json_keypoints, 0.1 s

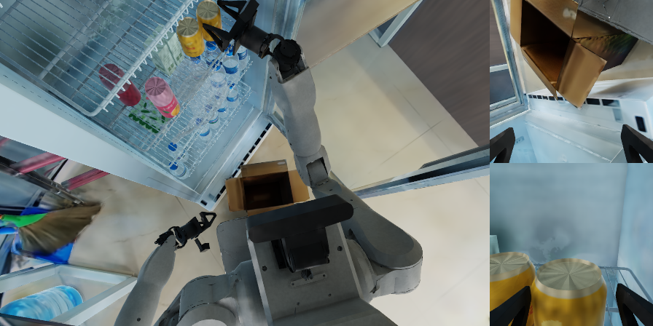R 680 37 1125, 67 73 14, 74 -68 0, 71. L 207 235 530, 23 -70 -67, -22 64 -74, 89. Camera 169 86 1746, 19 -5 -98, -25 -97 0
{"right": {"points": [599.9, -50.6, 1107.9, 646.7, 67.6, 1125.1, 713.8, 6.0, 1124.9]}, "left": {"points": [180.1, 318.9, 610.8, 195.6, 269.4, 489.7, 219.3, 200.0, 570.0]}}

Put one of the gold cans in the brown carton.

{"right": {"points": [605.1, -41.8, 1110.9, 660.3, 68.9, 1126.1, 709.8, 24.0, 1126.1]}}
